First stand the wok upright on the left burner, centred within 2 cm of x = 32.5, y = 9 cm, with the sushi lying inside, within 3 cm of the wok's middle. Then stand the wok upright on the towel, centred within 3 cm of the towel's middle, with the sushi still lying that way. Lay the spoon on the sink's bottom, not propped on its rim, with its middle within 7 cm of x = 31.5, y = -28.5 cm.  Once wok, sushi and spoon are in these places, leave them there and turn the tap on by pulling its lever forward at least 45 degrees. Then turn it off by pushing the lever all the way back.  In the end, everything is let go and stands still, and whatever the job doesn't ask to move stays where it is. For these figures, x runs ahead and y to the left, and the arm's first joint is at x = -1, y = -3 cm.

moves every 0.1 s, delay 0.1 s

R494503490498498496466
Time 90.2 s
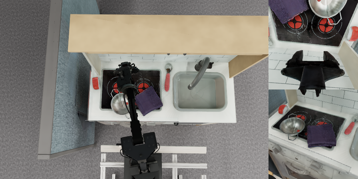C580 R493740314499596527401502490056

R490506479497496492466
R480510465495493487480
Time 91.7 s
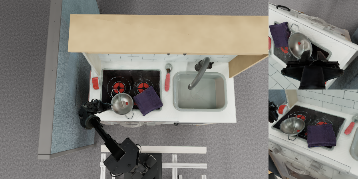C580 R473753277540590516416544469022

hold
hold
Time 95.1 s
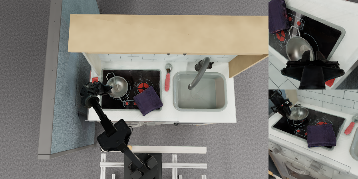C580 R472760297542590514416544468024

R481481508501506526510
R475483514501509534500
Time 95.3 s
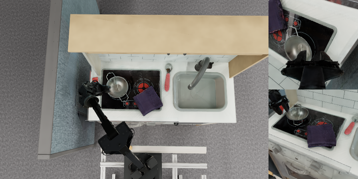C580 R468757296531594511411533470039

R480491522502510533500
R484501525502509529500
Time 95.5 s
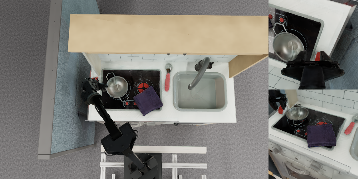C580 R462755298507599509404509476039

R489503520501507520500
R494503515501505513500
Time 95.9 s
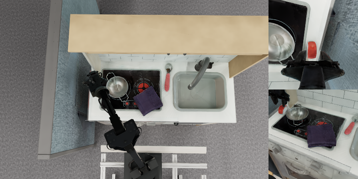C580 R458756305482598511403484484039

R499497502
R498498502
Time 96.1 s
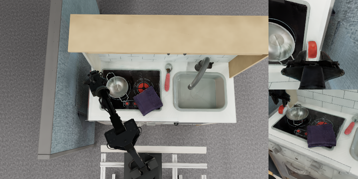C580 R458756305481598511403483484039

R498498501
R498497502
R499498502
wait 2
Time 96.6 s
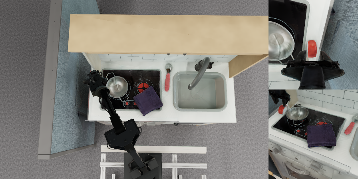C580 R457756305481597512403483484039

hold
R500510498
R501520496499500500500
R502521495
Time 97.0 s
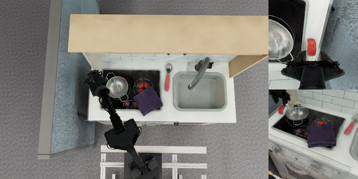C580 R457757307479597515403482484039

R502520495
R501514496
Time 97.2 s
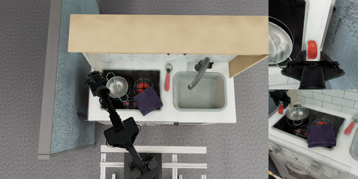C580 R457760307479597514403481485039

R501510496
R501506497499499499461
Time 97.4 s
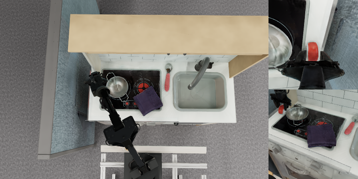C580 R457762306479597514403482485039

R501504497499499499461
R501503497499499499473
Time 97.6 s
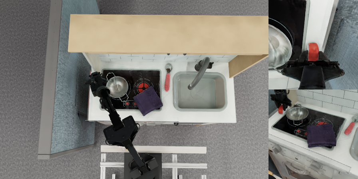C580 R457763306479597514403482485028

R501503497499499499473
R501503497499499499473
R502487499500498498490
R504472501501497497490
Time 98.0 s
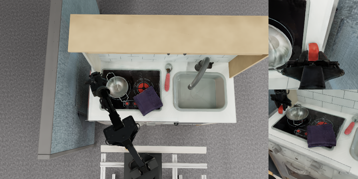C580 R457763306480597514403482485028

R520462496501495495490
R537457490502492493490
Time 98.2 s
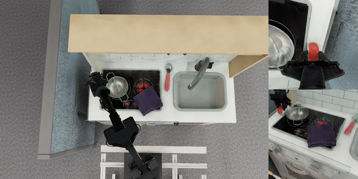C580 R458759305482598511403484482028

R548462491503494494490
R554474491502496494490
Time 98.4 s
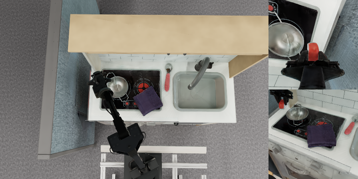C580 R465751303485598512404488476027

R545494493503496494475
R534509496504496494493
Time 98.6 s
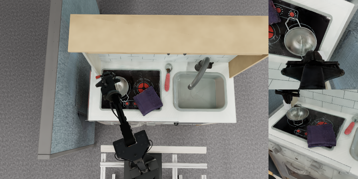C580 R475748301489599513404493472003

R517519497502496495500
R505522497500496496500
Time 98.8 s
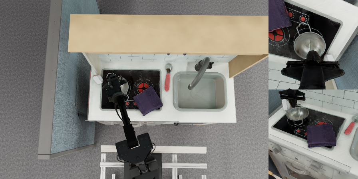C580 R480750300492599514405497469000

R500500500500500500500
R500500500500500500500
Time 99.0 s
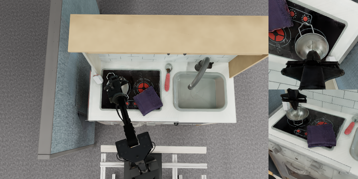C580 R481753301493599516405499468000

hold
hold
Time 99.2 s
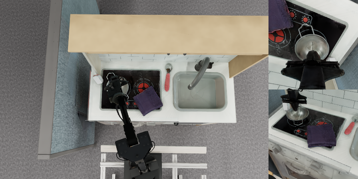C580 R481754301494599515405499467000

R491498502506501498540
R482498504510502497540
R465497506518501495530
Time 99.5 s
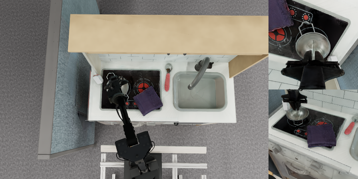C580 R481753302496598520405502470021

R452495509524500493510
R450496504522497492500
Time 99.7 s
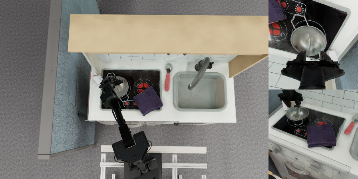C580 R475752305502593536404511476040

R455500501519498491500
R466501501514498494500
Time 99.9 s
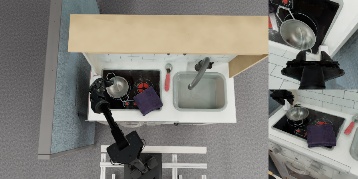C580 R467752306508587549405521479041

R474501500509498496500
R487501499504500497500
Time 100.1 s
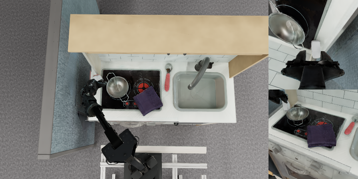C580 R461752306510581557405525480041

R494500499
R498499499
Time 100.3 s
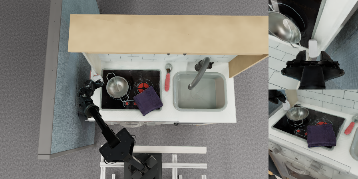C580 R459752306511580559406527480041

hold
hold
R502509507
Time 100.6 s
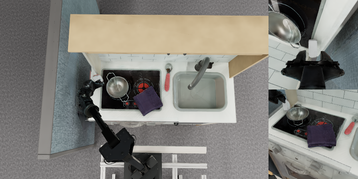C580 R459752306511580559406527480041

R503518516
R505522516
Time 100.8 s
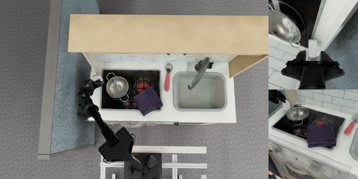C580 R458754307511580559406529480041

R506520515
R506513512
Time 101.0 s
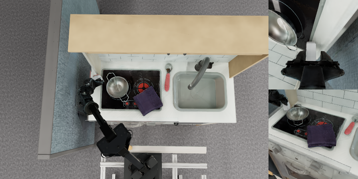C580 R459758310512580559407529479041

R505509509
R503504505500501501460
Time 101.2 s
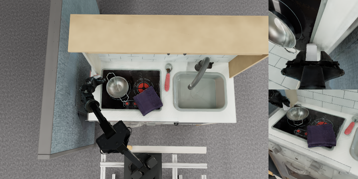C580 R459761311512580559407529479041

R503501503500501502460
R501499503501501502474
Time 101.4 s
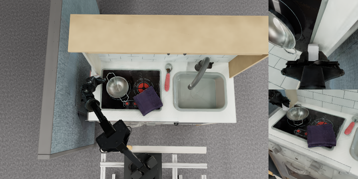C580 R460761312512580559407529479026

R502500503501501501474
R502500502500500500474
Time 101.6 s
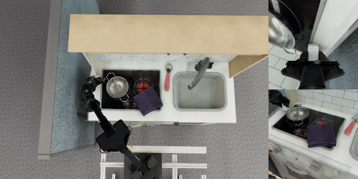C580 R459761312512580559406529480026

R502500502
R502500502
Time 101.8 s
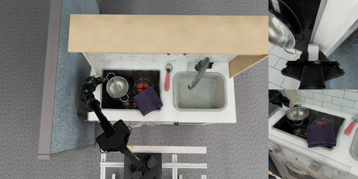C580 R460761312512580559406529480026

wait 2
R501493494499501500490
R500486486497501500490
R506479486487500500490
R510471489480499502490
